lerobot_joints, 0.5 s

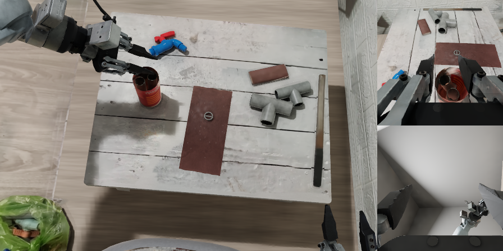R joints -130 65 39 121 113 -19 -56, 238 -245 522, 92 27 29, 19 33 -93, 85. L joints 145 41 -83 -75 -70 -18 53, 510 118 419, 1 -84 -55, -100 0 -3, 31. Camera 129 -3 1239, 30 3 -95, 11 -99 0
{"right_j1.pos": -130.1, "right_j2.pos": 65.0, "right_j3.pos": 38.6, "right_j4.pos": 120.9, "right_j5.pos": 113.0, "right_j6.pos": -19.2, "right_j7.pos": -56.0, "right_grip.pos": 92, "left_j1.pos": 145.4, "left_j2.pos": 40.8, "left_j3.pos": -83.0, "left_j4.pos": -75.2, "left_j5.pos": -70.1, "left_j6.pos": -17.5, "left_j7.pos": 53.3, "left_grip.pos": 34}

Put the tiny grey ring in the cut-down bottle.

{"right_j1.pos": -130.1, "right_j2.pos": 65.0, "right_j3.pos": 38.6, "right_j4.pos": 120.9, "right_j5.pos": 113.0, "right_j6.pos": -19.2, "right_j7.pos": -56.0, "right_grip.pos": 92, "left_j1.pos": 134.5, "left_j2.pos": 47.9, "left_j3.pos": -81.0, "left_j4.pos": -90.5, "left_j5.pos": -65.7, "left_j6.pos": 6.9, "left_j7.pos": 37.0, "left_grip.pos": 35}
